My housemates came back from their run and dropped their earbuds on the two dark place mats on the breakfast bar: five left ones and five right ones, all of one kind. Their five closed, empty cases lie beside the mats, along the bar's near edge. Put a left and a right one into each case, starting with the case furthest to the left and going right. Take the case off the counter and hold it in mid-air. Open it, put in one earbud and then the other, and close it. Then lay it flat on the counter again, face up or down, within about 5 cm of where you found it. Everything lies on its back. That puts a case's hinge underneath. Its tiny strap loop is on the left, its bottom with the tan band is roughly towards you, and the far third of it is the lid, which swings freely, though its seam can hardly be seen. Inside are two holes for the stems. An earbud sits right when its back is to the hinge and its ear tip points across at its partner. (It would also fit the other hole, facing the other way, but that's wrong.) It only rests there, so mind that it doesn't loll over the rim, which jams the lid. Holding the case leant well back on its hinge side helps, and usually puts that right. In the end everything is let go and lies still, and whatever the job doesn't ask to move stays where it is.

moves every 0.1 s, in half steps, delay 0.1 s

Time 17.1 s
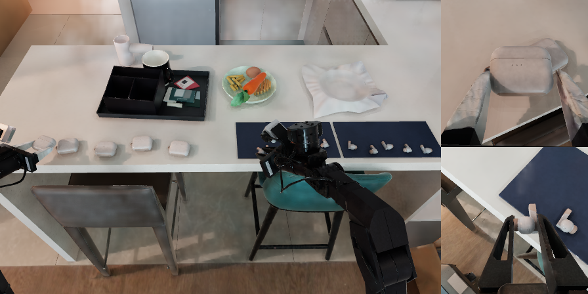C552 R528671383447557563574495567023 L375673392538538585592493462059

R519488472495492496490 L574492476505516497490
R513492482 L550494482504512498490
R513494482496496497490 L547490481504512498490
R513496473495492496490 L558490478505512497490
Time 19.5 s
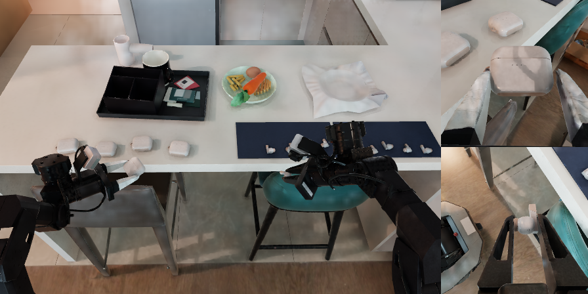C552 R541661357440570538550495586023 L443672370580520556559487420059

R514490476496492497490 L574498473504516495490
R510492485 L550500482504512498490
R510494485496498497490 L546500484504510498490
R510494481498494496490 L556498481504512495490
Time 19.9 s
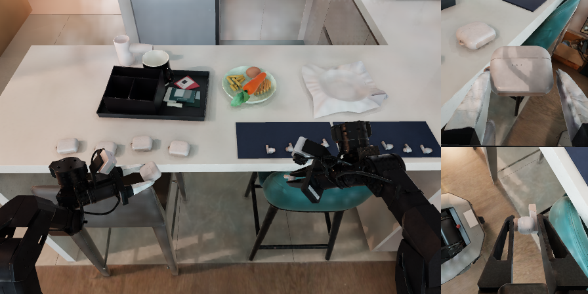C552 R543660353440572534546496589023 L454672366585516550552487415059

R511492478498494496490 L574500473504516495490
R509494486 L547502481504510498490
R507494487497496499490 L545500482504510498490
R508494482496494497490 L554498482504512495490
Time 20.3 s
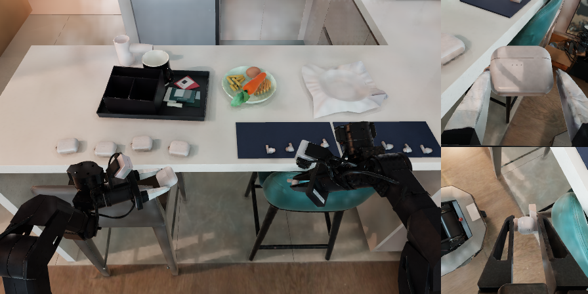C552 R544659350440574531542496591023 L466672363590513542544487411059

R510494481495494496490 L573498474504516495490
R507498487 L547502481504510498490
R508498489499496498490 L546500484504510498490
R509498484498494496490 L557496483504512495490
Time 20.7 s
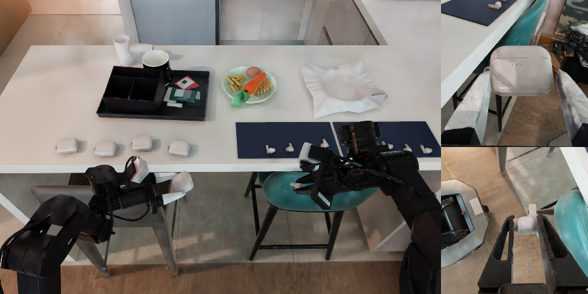C552 R546657346440575528538496592023 L477672359593510535536488407059

R510496481496494497490 L574496476506516494490
R505496488 L549496485505512497490
R501500490496498497490 L545496487505510497490
R497504486496494497490 L555494484506512494490
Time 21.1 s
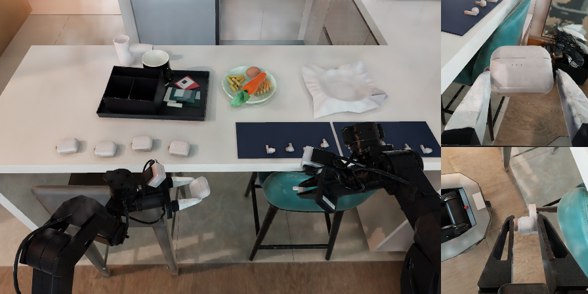C552 R547657343441577524535497594023 L488673355596508527527488405059

R493504483498492496490 L574494476508516493490
R495504487 L550496484505510497490
R494504489496496497490 L547496486505510497490
R495508487495496496490 L557494483506512494490
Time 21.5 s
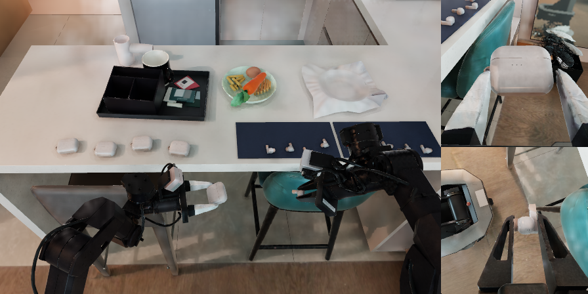C552 R546657341441578521531498595023 L499673351598505518519489402059

R492508486495494496490 L572492477506516494490
R494506489 L550498482503512496490
R497506490 L545496487504510495490
R497506490499496498490 L556494486506512494490
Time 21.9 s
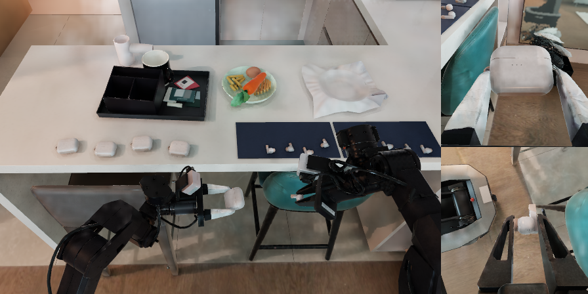C552 R545657338441579518528499596023 L510673348600502510510491401059

R495508487496494497490 L572494477508514493490
R495504491 L550496482504510495490
R495504491498498496490 L545496482504512495490
R495504491498496496490 L551494481505516493490
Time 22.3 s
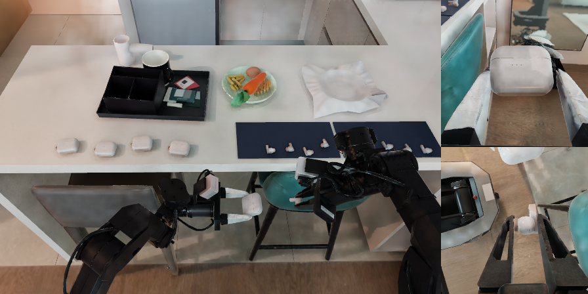C552 R544658337442580516526500597023 L521673344600499502502493400059

R495504491 L557494476507518492490
R497504495 L544500476506514494490
R497504495499498498490 L532498483504512495490
R499504494 L528496485504512495490
